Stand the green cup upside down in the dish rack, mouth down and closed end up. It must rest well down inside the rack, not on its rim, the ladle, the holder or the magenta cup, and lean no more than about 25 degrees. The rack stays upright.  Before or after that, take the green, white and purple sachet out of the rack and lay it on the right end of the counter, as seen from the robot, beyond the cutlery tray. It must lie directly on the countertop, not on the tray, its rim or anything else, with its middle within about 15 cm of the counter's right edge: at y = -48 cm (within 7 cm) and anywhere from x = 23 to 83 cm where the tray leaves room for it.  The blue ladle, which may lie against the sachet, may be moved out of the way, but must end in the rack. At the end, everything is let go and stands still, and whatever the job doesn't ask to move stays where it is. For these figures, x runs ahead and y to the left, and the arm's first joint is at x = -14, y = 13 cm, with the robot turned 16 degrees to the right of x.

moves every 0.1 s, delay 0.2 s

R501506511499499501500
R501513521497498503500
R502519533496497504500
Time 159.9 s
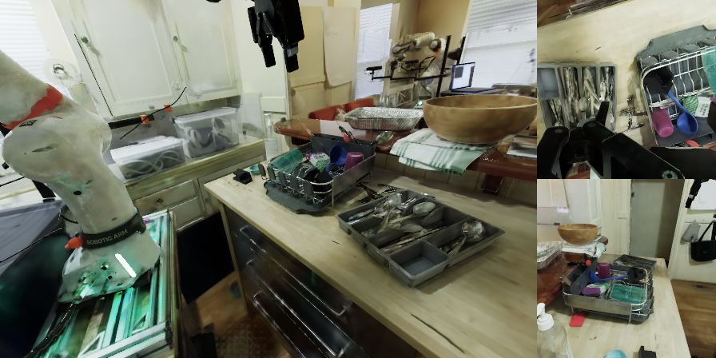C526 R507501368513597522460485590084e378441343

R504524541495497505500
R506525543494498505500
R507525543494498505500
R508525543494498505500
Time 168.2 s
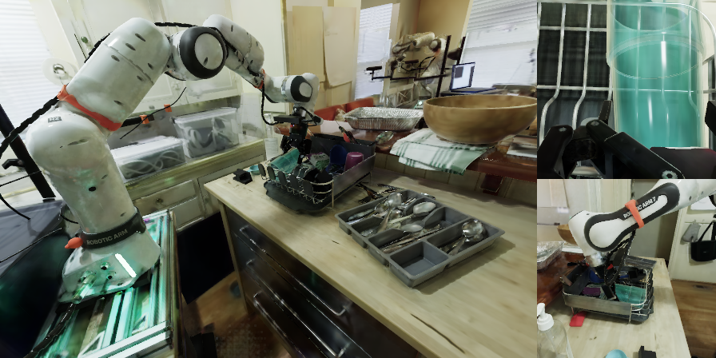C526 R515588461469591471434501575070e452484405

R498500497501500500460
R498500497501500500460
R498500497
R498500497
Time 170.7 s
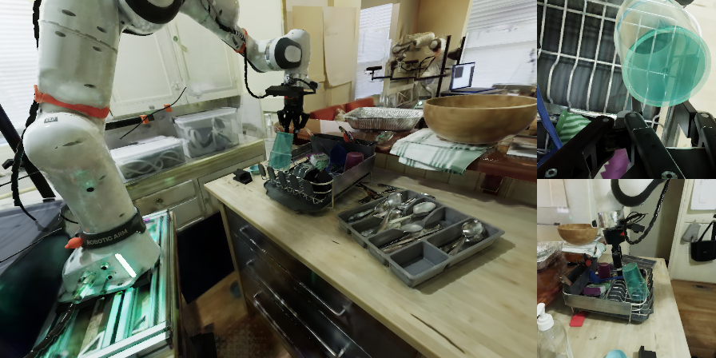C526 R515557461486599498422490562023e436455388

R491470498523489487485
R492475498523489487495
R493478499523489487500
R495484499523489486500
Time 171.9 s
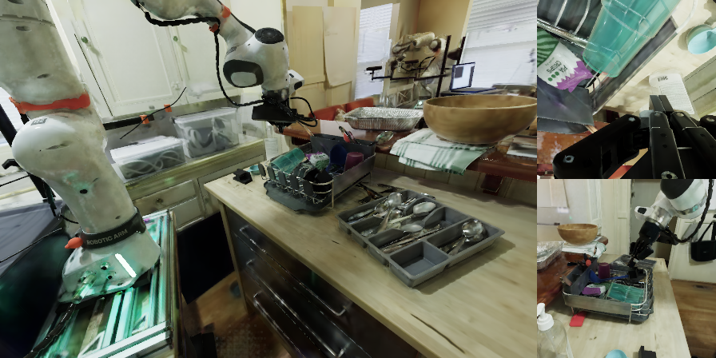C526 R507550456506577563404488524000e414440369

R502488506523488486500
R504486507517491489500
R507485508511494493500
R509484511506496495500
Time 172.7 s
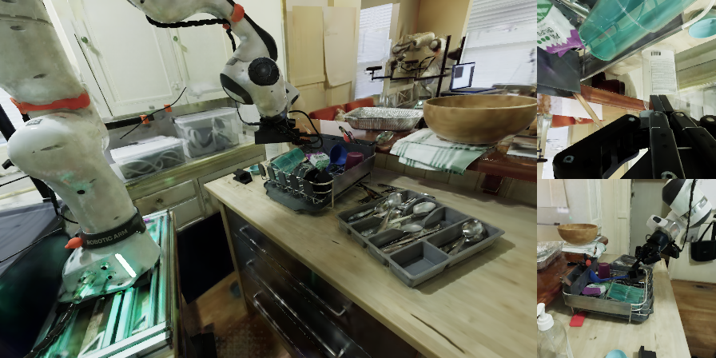C526 R505552454509561579401499512000e414440367

R508490509
R506495505
R503500502
R502504500
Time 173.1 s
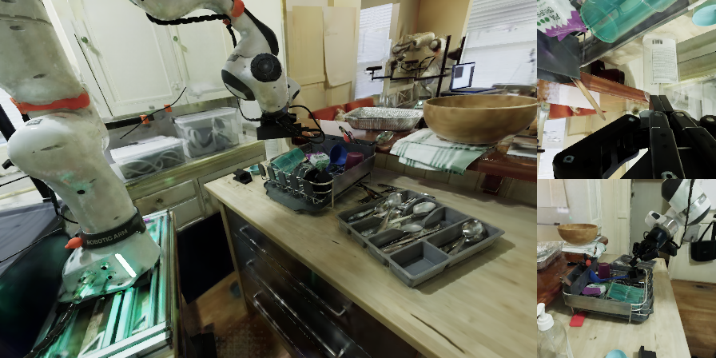C526 R507547457509558581401501510000e414440367

R501505500
R501505500
R500504501
R501502501
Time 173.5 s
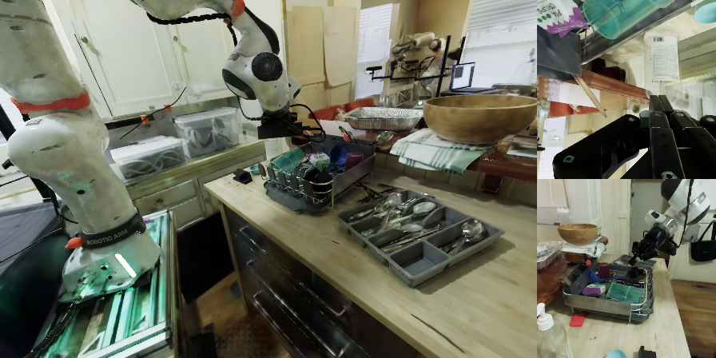C526 R507547457509558581401501510000e415440367

hold
hold
hold
hold
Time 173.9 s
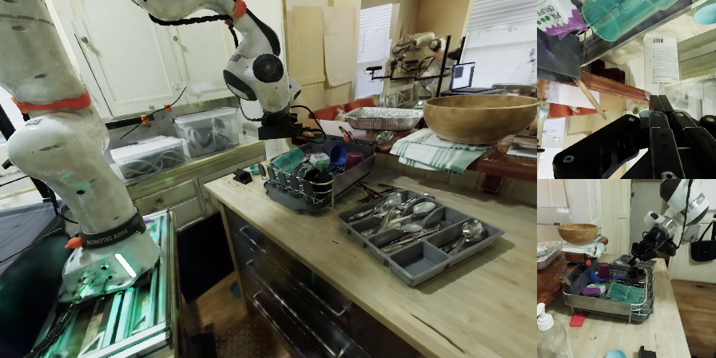C526 R508548457508559581401500510000e415440368

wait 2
R500502499496502502514
R501502500492504504505
R502504501486508508511
R505504503481511510500
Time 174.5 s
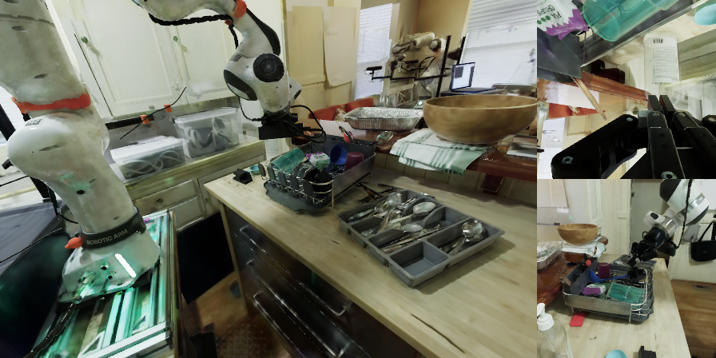C526 R507548457508559580401500510006e415440368

R506503505479513510515
R506503506478515510509
R507503507478515510515
R508504507478516511508
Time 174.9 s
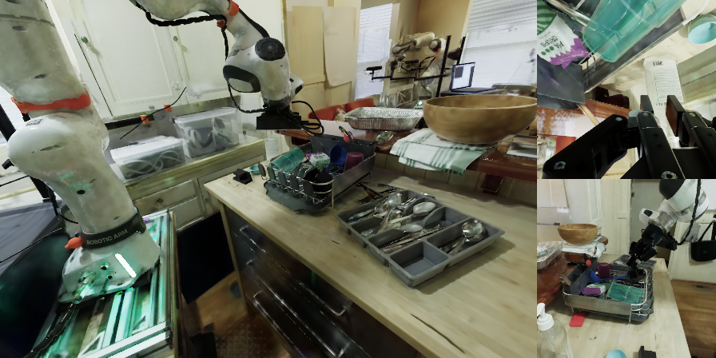C526 R508550456506576565402492519023e415440369

R509504507478516511514
R510505508478516511508
R507505509479515511515
R507504509479515512508
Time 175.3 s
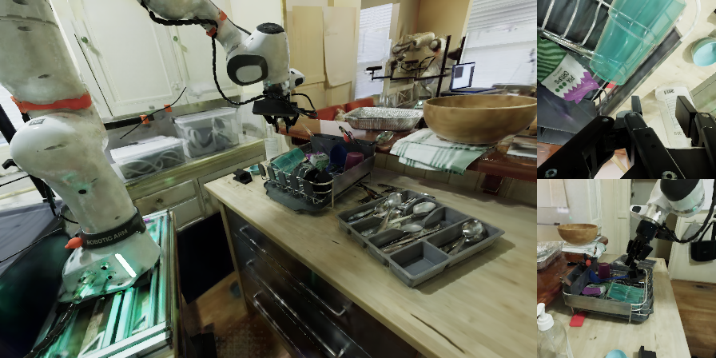C526 R509551456505590544407488534040e417441371

R507503508479515512514
R508502508478515512508
R509502508477515512515
R510503510477515512509
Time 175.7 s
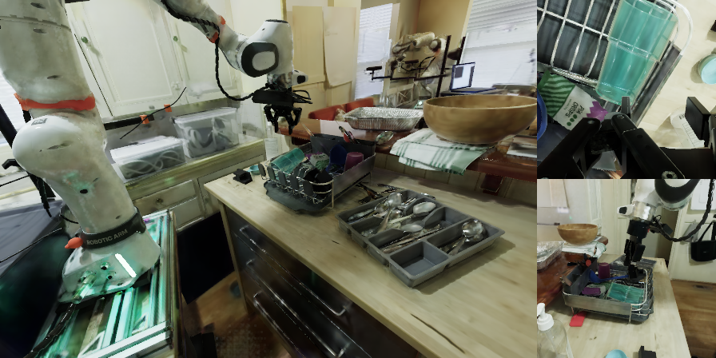C526 R510553457497597522413487548057e423444375

R510503511477515511515
R511504512477514511509
R513510515476514511513
R515516517476514511506
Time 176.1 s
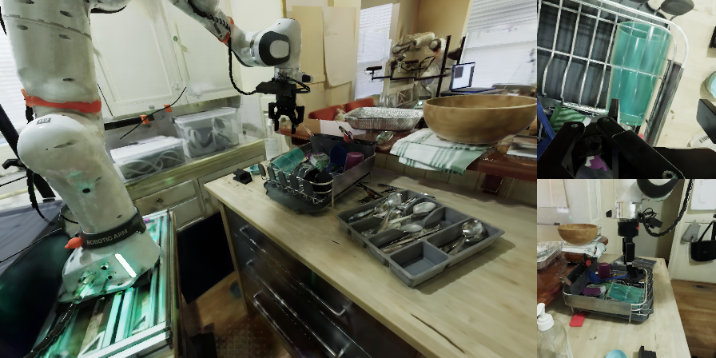C526 R511553456486599501422488561075e432451383

R517521520480511508507
R517522520484509505500
R515520519487506503500
R511513517490505501500
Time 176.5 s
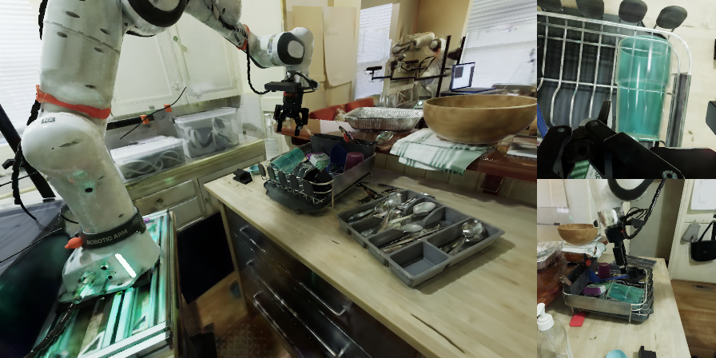C526 R514559458474595484430492571084e442462392

R509508516492504500500
R507504515493503500500
R505502513493503499500
R504503513493503499500
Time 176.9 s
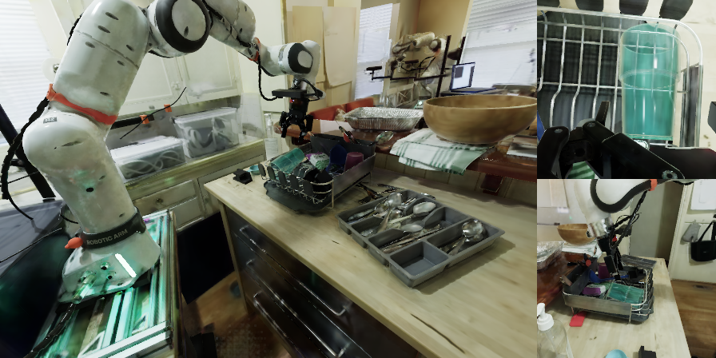C526 R516564460470593479433495574084e449471398

R504504513493503499500
R503503513494502499500
R502501512496501498500
R501499511496501497500
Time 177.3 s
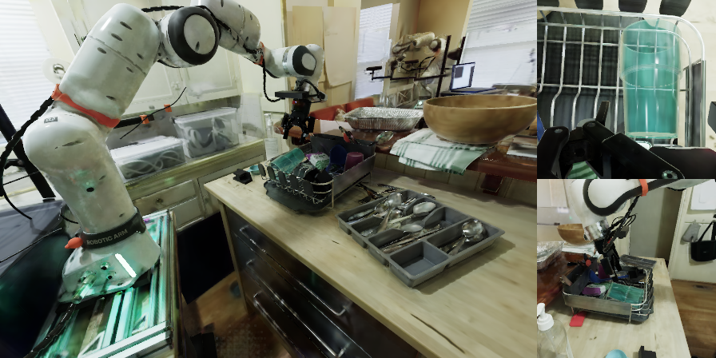C526 R518566461467591476435496576084e452478401

R499497509497501497500
R498495509497501497500
R497495508497501497500
R497496508497500498500
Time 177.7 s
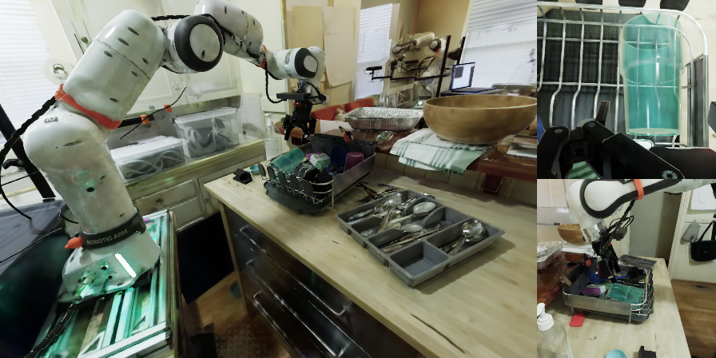C526 R518567461467591475435497576084e452480402

R498498505
R500501502
R502502499
R502502497
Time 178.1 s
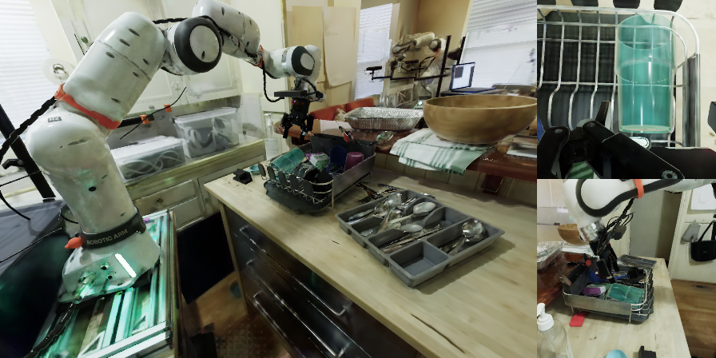C526 R517565464469591473435500576084e451481404

R501500498
R500499499
hold
hold
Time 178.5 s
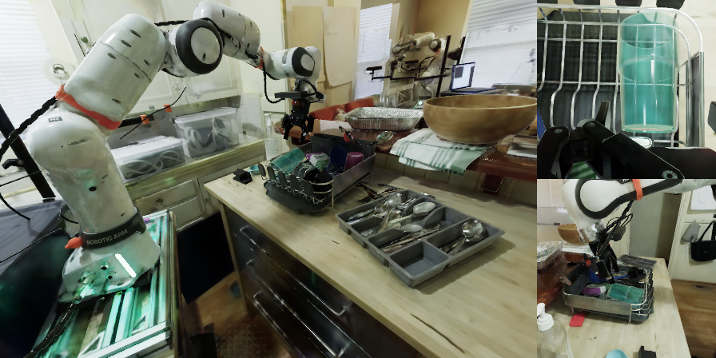C526 R518566463469591472435501576084e452482404

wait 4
R498499501
R498499501
hold
hold
hold
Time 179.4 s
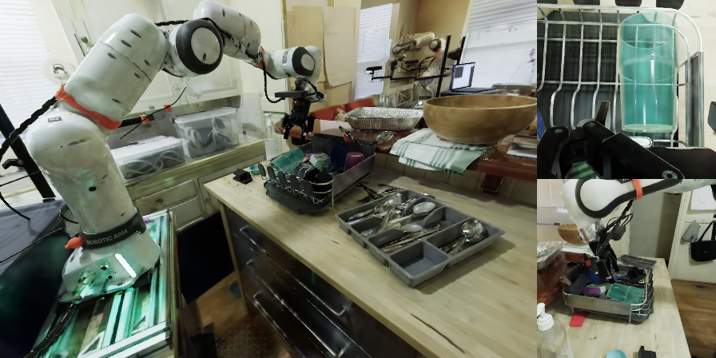C526 R518566464468591473435500576084e452482404

hold
R498511498
R496522496
R494536495500501499500
R494544495
R495539496
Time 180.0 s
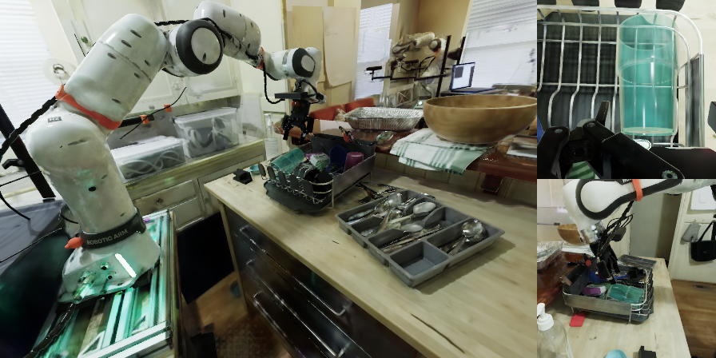C526 R517569463468590472435500576084e452482404

R496534496
R497529497
R498526497501502498500
R499523498501502498500
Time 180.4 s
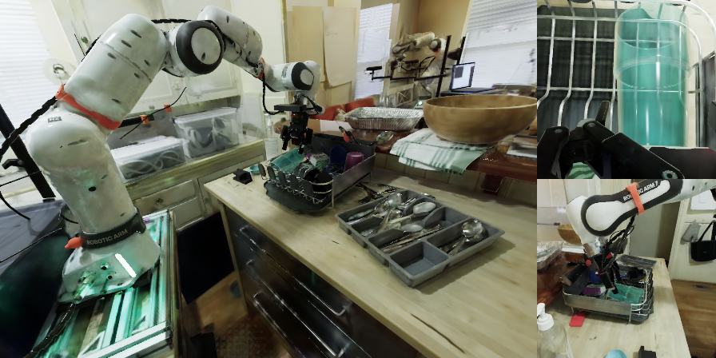C526 R515579461467590472435500576084e452482404

R500518499501502498500
R501516500502502498500
R501516500502502498500
R501516500502502498500
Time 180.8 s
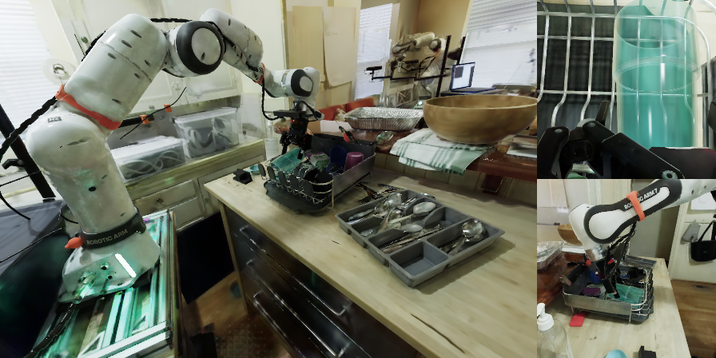C526 R514583461467590472435500576084e452482404

R500517500501502498500
R500515501501502498500
R500514501501502498500
R501513502502502498500
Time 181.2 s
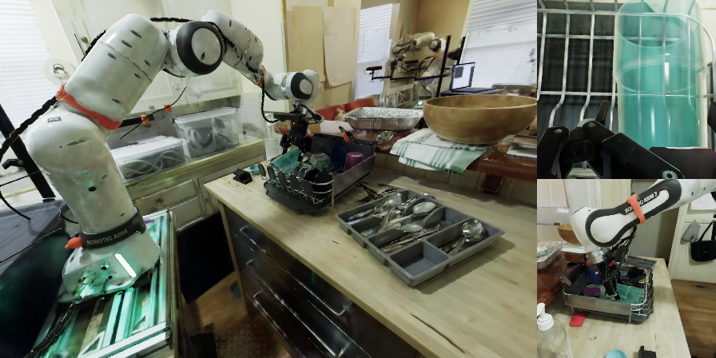C526 R514585460467590472435500576084e452482404

R501512502502502498500
R501510502502502498500
R501509502501502498500
R501508502501502498500
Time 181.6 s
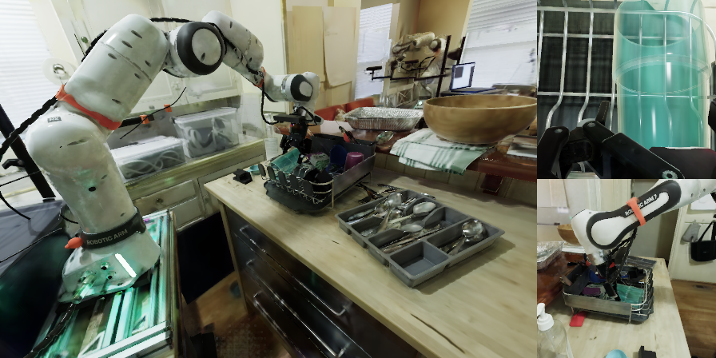C526 R514587460467590472435500576084e452482404

R501508502501502498460
R501508502501502498460
R501507501501502498460
R500504501501502499460
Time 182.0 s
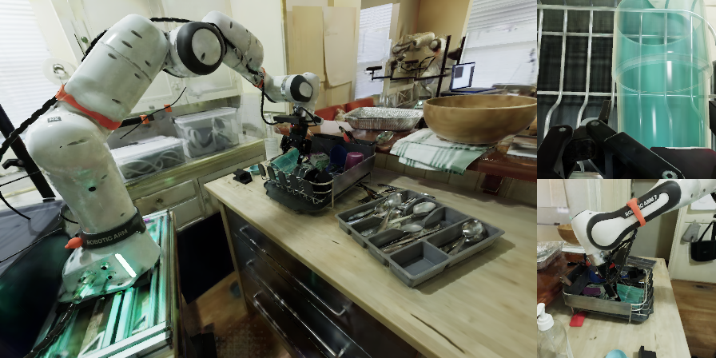C526 R514588460468591473435500576072e452482404

R500504501501502499460
R500504501501502499460
R500504501
R500504501
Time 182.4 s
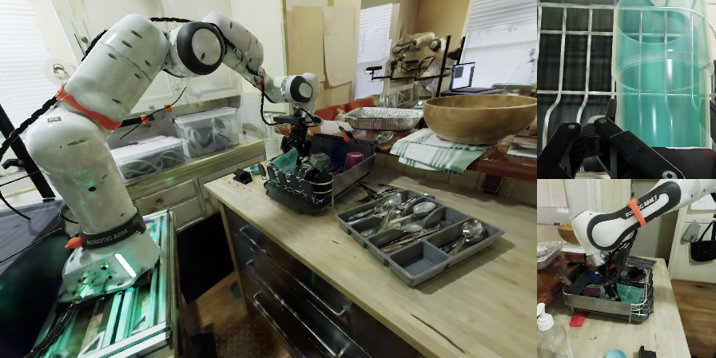C526 R514588460468591473435500576071e452482404

R500504501
R500504501
R500504501
R500504501
R500504501
R500504501
R500504501
R500504501
R500504501
R500504501
R501497501
R501490501
R501478502
R501467502
R501457501
R499451500
R498460499
R497473498
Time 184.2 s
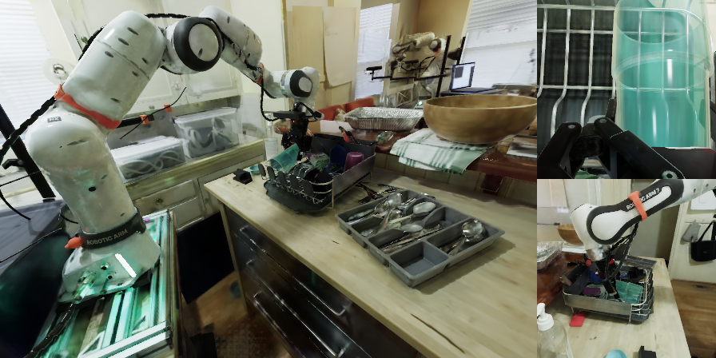C526 R516580461470592474436500576071e451480403

R496485498
R496492498498502502490
R496493498498502502490
R496493498498502502490
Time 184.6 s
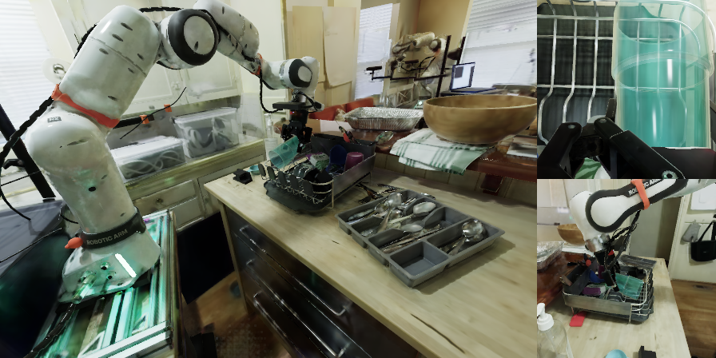C526 R516575461470592475436500577071e450477402

R498494499
R500495501
R501497501
hold
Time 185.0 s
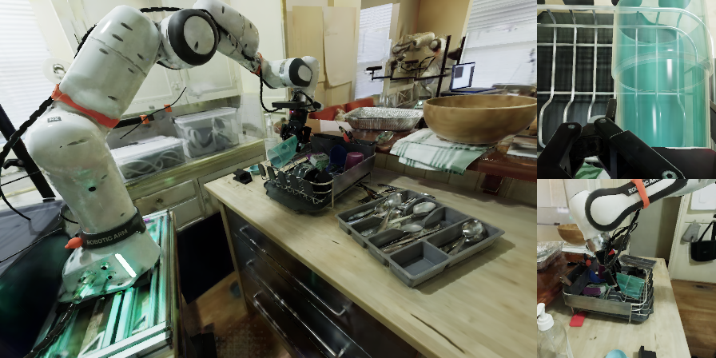C526 R514573461468591474437500577071e450477402

hold
R501502501
R500502501
R500502501
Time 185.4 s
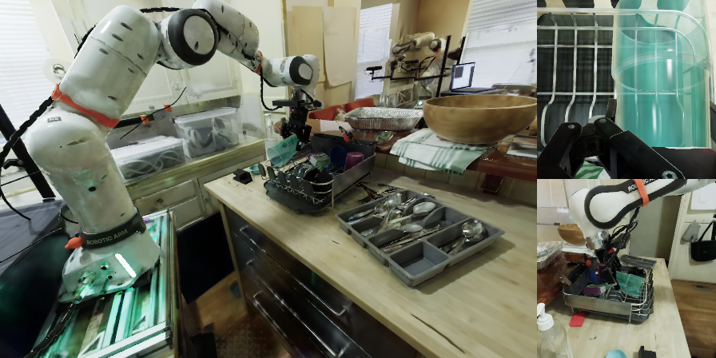C526 R515573461468591474437500578071e450477402

hold
hold
hold
hold
hold
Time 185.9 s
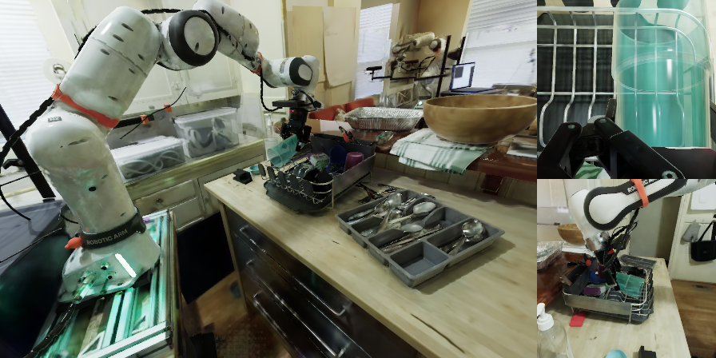C526 R515573461468591474437500578071e449476402

R500488499505497498490
R499476499509494495490
R498463498515491492490
R494455495520488490490
R489456489522487489490
R484461484523486488490
R480470481523485488490
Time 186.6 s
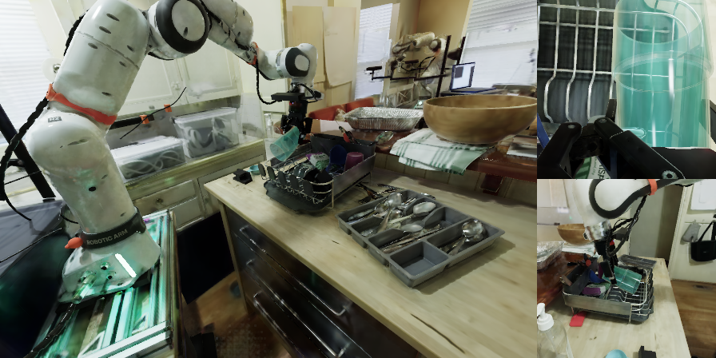C526 R518565464477596484432496573071e446469398

R477477481523485488490
R475484482522484488490
R476487482522484487490
R476490482522484486490
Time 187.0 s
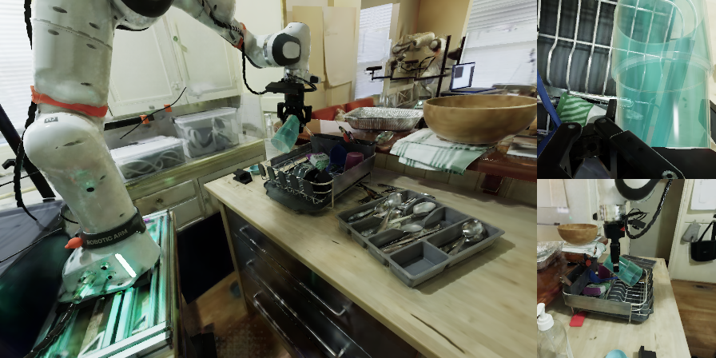C526 R518554463490599507422488561071e435453386

R477492482521485485490
R478496481521485485490
R479499481520485484490
R481502481520486484490
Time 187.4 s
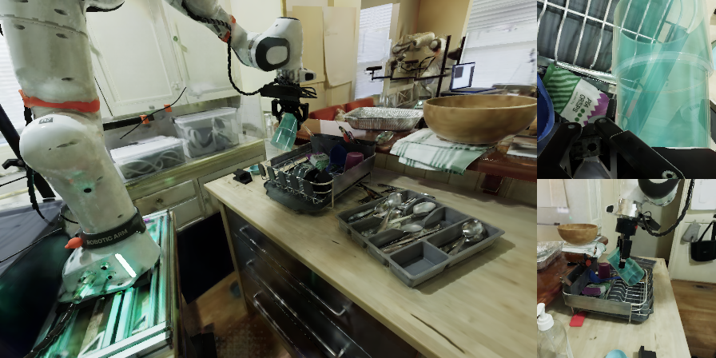C526 R515551462498596529414484548071e426446378

R482503480519486483490
R483504479519486482490
R484504478518487482490
R485504477517487482490
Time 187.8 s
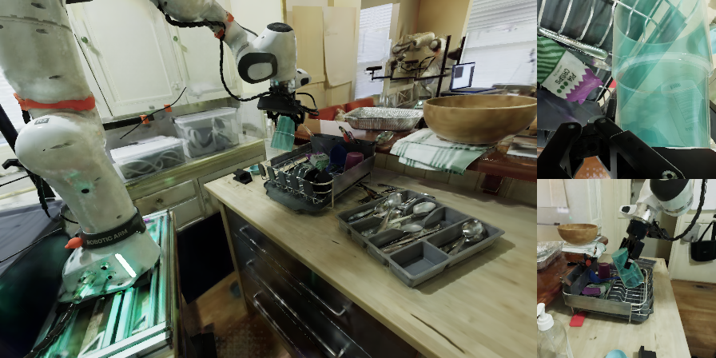C526 R512551462504585552407484532071e421443373

R486505477516488481490
R486505477516488481490
R484506478516487482490
R484505479510490487490
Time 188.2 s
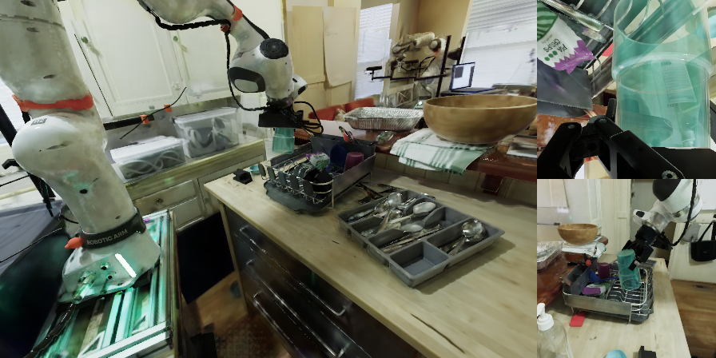C526 R511551461508572569403491521071e419442371

R487504480504494491490
R488503482500496494490
R487503485498497496490
R486503485498498497490
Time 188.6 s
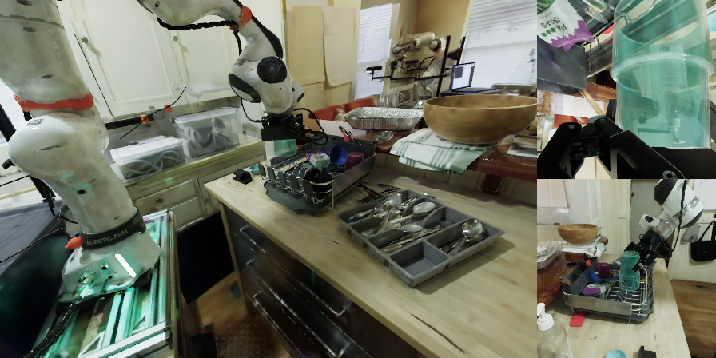C526 R511552459509562578401499512071e419442370

R487504485498499497490
R488504485498499498490
R490504488
R493503493
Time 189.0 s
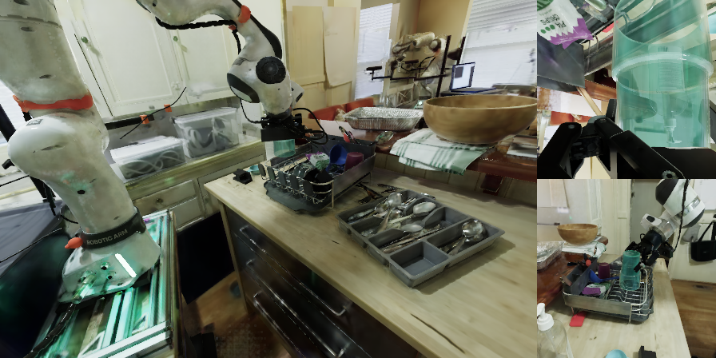C526 R509552457510562578401502511071e418441369

R496502498
R499502501
R502502502
R503502501
